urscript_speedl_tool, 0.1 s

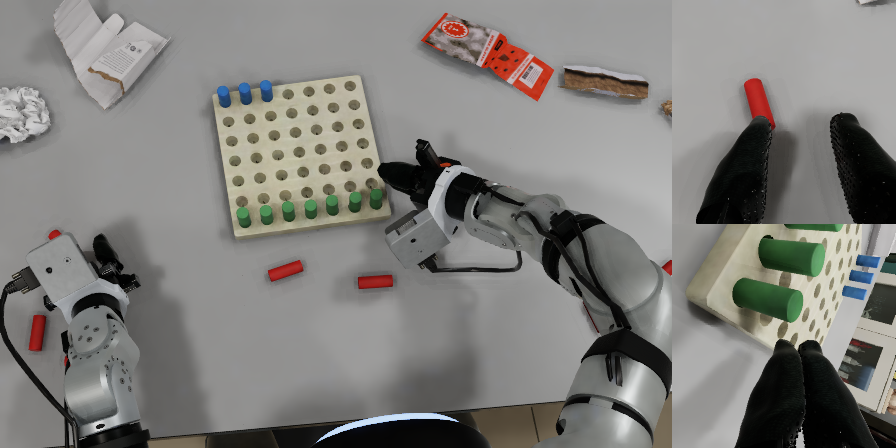R 60 918 390, -69 54 48, -46 -84 29, 0. L -280 928 301, -33 51 80, 88 -14 45, 30. Camera 963, 0 94 34, 100 0 0

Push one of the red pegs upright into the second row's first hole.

speedl(in_tool([-0.016, 0.013, -0.003, 0.01, -0.06, 1.99]), a=5) # right
rq_move(255) # right
speedl(in_tool([0.008, -0.026, -0.002, 0.76, -0.08, -0.01]), a=5) # left
rq_move(157) # left
